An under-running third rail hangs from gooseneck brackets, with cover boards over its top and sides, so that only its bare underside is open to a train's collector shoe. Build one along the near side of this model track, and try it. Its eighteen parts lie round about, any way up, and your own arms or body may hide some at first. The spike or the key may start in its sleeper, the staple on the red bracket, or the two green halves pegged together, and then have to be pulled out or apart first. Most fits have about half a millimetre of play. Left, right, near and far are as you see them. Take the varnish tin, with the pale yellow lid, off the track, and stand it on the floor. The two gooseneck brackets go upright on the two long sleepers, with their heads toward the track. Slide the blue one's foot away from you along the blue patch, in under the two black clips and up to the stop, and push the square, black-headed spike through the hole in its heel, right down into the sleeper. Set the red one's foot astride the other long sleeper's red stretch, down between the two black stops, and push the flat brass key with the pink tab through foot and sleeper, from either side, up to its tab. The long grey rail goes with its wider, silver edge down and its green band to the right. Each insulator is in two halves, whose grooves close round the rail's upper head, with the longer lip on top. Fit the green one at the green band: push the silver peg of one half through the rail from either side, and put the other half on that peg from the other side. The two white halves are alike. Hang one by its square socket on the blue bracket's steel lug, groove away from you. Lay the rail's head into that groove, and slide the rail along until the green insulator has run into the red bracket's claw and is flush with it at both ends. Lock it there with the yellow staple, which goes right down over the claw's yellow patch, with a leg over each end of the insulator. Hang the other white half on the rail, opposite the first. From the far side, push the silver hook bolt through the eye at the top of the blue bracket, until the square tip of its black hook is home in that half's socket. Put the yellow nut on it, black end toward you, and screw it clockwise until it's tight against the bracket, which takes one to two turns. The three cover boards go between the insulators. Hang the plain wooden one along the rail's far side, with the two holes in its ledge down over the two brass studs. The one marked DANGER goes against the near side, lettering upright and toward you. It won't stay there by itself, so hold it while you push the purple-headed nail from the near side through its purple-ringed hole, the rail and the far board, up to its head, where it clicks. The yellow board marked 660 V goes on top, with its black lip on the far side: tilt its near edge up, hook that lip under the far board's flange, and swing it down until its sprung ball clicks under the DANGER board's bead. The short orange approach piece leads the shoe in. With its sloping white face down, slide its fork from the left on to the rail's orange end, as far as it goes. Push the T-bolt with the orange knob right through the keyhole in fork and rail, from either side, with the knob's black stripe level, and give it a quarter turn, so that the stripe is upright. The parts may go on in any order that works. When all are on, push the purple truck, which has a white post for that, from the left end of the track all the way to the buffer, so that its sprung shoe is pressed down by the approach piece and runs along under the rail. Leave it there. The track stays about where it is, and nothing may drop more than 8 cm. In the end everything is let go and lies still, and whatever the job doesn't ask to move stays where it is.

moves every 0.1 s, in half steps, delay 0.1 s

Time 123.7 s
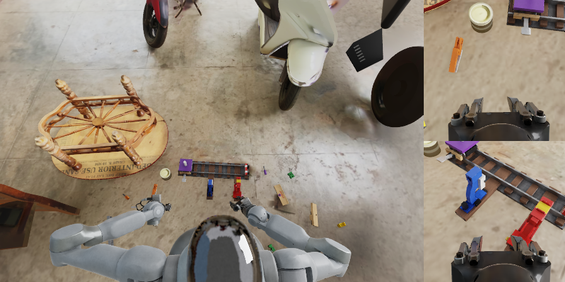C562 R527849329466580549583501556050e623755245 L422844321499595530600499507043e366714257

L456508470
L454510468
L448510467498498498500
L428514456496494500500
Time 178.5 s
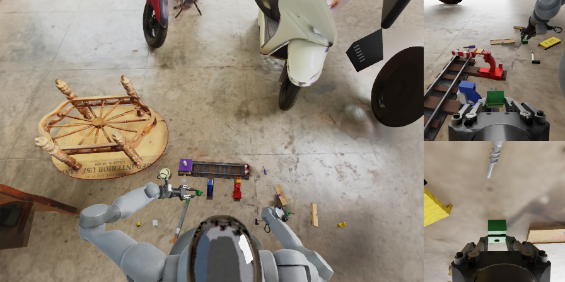C562 R625881308558580513476502597030e607769232 L478838338582556510512499401030e379729280

R478426509498496506490 L450540501501516518490
R490454507e509490480 L470522506501508510490
R466482508494496508490e491506490 L470522502501508510490
R436498501487496515490 L462530496501514514490
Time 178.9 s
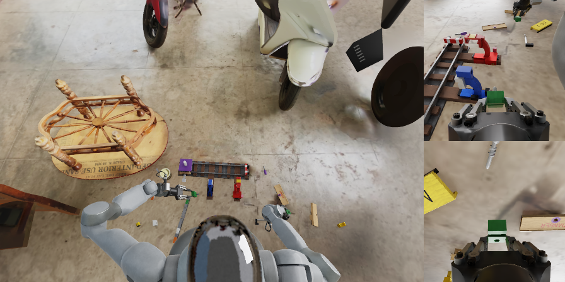C562 R621872308555583511474505596030e610767231 L470845338577564503504500400030e381729282

R420494510485494519490 L456536500501516516490
R444494509491494513490 L468524504501510512490
R444496507491494513490 L468524502501510512490
R432500502485494515490 L460532498501514514490
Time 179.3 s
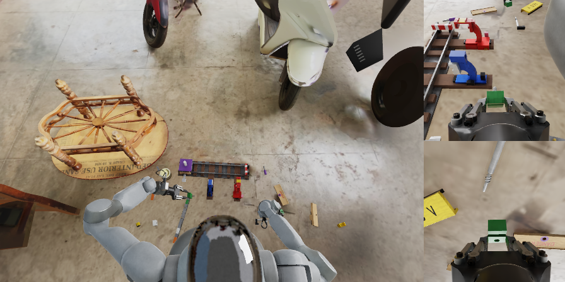C562 R609871308546589504470511595030e608769234 L463851337570571496494500400030e382729285

R421498512485492517490 L454536500503516516490
R444498507491494513490 L466524502503510512490e508510504
R446500505491496513490 L468524502501510512490e508512504
R434500501485494515490 L462530500501514514490
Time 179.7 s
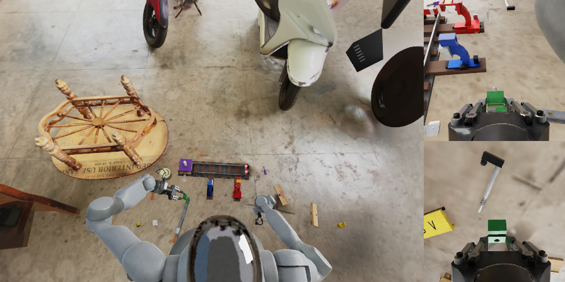C562 R597871309537593497464517592030e605771238 L455857336562577490484500401030e384730287

R420498508485492519490 L454536500501514516490
R446500505491496513490e496502530 L468524500501510510490
R448500503491498513490e498500532 L478528499500508508490
R440500501487496515490 L482538499500508508490
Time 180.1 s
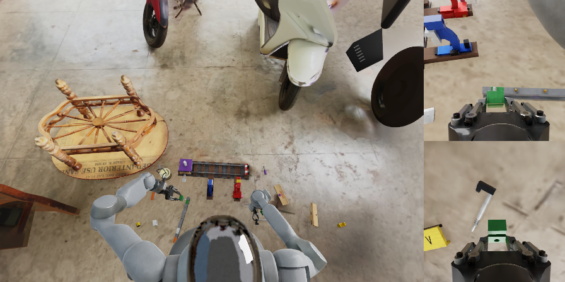C562 R584870311527596490459520589030e602773244 L449863336555582486476499403030e387732289

R428500506487496517490 L482544497500508508490
R444502505493498512490 L482532497500504506490
R450502505493498510490 L496526498
R436504499491500517490e496494538 L508526498
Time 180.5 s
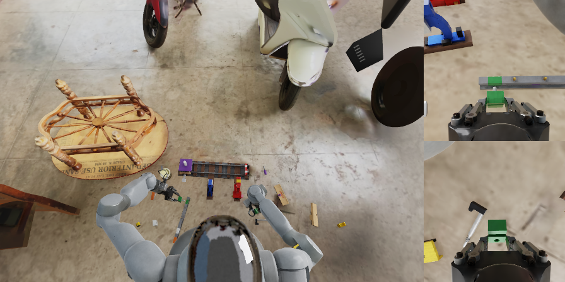C562 R572870311516597483455523587030e600773251 L446870336551584485474499404030e391736291

R430500506491500517490 L518528491
R452502503493500512490 L510520493
R446504503495502514490 L502510498
R436504503495504516490e493496526 L498504500
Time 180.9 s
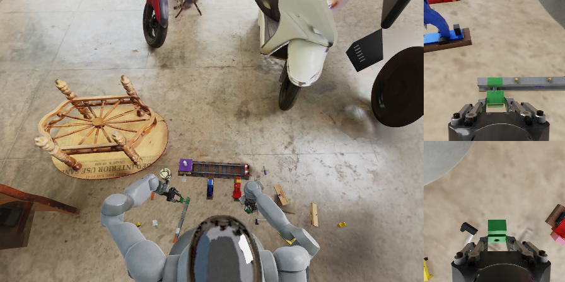C562 R560870312506597478454522586030e598773257 L449874335551584484473499404030e393738292

R422502508495506520490e494494534
R452502507497502512490
R454506502499506512490
R434506503499508518490
